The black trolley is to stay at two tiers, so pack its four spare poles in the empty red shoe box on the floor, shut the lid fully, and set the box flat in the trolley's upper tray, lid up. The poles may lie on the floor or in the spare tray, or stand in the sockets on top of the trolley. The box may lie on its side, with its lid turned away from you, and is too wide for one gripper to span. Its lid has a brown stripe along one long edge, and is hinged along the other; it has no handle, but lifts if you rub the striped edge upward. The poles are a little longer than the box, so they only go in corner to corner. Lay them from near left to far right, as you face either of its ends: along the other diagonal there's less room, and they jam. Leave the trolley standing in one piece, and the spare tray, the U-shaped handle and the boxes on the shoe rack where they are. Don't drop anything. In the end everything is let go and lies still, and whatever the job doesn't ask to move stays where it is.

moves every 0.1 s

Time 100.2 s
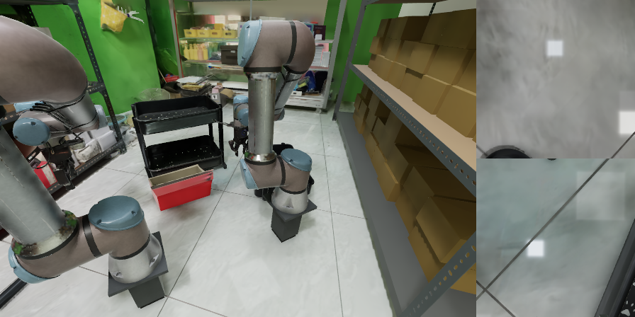C531 R505651510501600499590500544042 L339626413501600500544499410087

R517498497500507500500
R508498498501503500500
R504498499
R502498500
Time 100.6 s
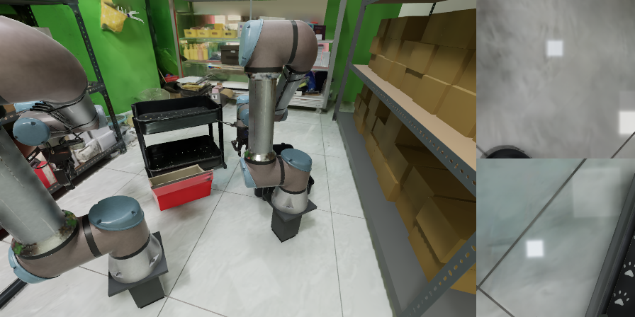C531 R508651509501600499592500540042 L339626413501600500544499410087

hold
hold
hold
R503504507500501500500
R513515523499504500500
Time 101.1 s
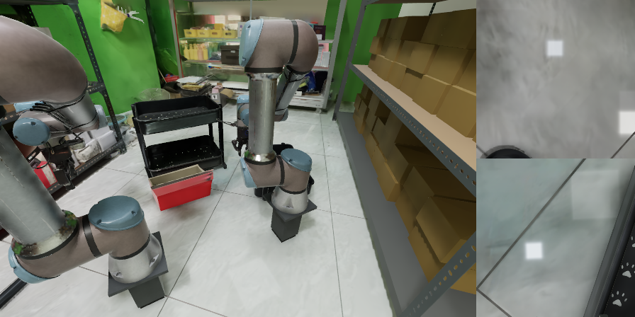C531 R508650510501600500592499539042 L339626413501600500544499410087

R529531544499507500500
R549551566499511500500
R568571579500514500500
R559561565500512500500
